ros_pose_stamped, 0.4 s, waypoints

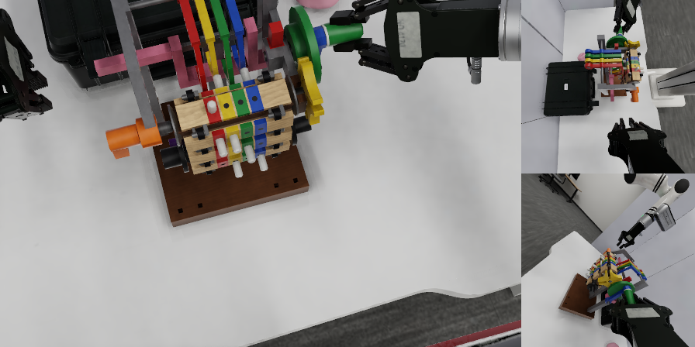R 416 -101 259, 44 82 -37, 64 0 76, 20. L 420 182 284, 2 -17 -99, -100 -1 -2, 18. Camera 110 69 822, 32 -9 -94, -27 -96 0
right_pose: {position: {x: 0.4164, y: -0.1008, z: 0.2590}, orientation: {x: -0.432, y: -0.707, z: -0.559, w: 0.031}}
right_gripper: {position: 0.0202}
left_pose: {position: {x: 0.4196, y: 0.1824, z: 0.2840}, orientation: {x: 0.706, y: -0.703, z: 0.068, w: 0.052}}
left_gripper: {position: 0.0179}

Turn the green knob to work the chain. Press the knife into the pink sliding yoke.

right_pose: {position: {x: 0.4230, y: -0.1000, z: 0.2616}, orientation: {x: -0.432, y: -0.705, z: -0.562, w: 0.030}}
right_gripper: {position: 0.0072}
left_pose: {position: {x: 0.4194, y: 0.1824, z: 0.2841}, orientation: {x: 0.706, y: -0.703, z: 0.068, w: 0.052}}
left_gripper: {position: 0.0166}
